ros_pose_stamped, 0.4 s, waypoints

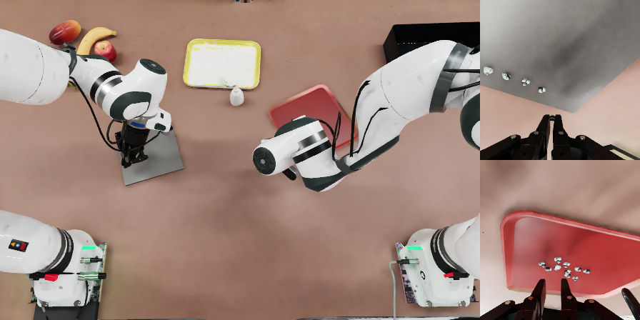R 360 -209 47, 50 -50 -71, 69 72 -2, 21. L 269 384 59, -41 41 -81, -70 -72 -1, 8. Camera -93 15 1045, 35 1 -94, 0 -100 -1
right_pose: {position: {x: 0.3600, y: -0.2095, z: 0.0472}, orientation: {x: 0.343, y: 0.858, z: -0.151, w: 0.353}}
right_gripper: {position: 0.0214}
left_pose: {position: {x: 0.2686, y: 0.3842, z: 0.0587}, orientation: {x: -0.883, y: 0.357, z: 0.281, w: 0.119}}
left_gripper: {position: 0.0084}

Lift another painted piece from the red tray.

right_pose: {position: {x: 0.3619, y: -0.2037, z: 0.0251}, orientation: {x: 0.343, y: 0.859, z: -0.152, w: 0.349}}
right_gripper: {position: 0.0208}
left_pose: {position: {x: 0.2670, y: 0.3808, z: 0.0307}, orientation: {x: -0.884, y: 0.356, z: 0.281, w: 0.114}}
left_gripper: {position: 0.0002}
